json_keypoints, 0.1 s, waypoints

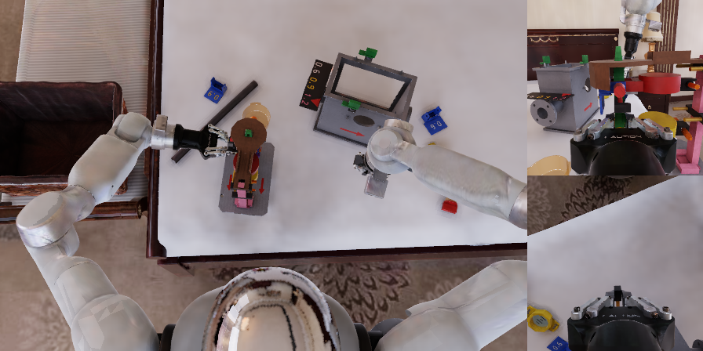R 434 -273 132, 18 -5 -98, 31 95 0, 12. L 493 40 148, -9 -98 -17, -100 9 -1, 16. Camera 51 11 1278, 31 -1 -95, 0 -100 1
{"right": {"points": [412.3, -266.7, 249.7, 428.7, -288.3, 131.7, 438.6, -258.3, 131.8]}, "left": {"points": [504.1, 157.7, 168.4, 475.5, 41.5, 148.3, 511.1, 38.1, 148.7]}}

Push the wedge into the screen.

{"right": {"points": [418.1, -218.3, 288.6, 434.7, -235.0, 170.5, 441.4, -216.2, 170.5]}, "left": {"points": [504.4, 157.6, 169.4, 483.8, 40.8, 148.4, 503.7, 39.0, 148.7]}}
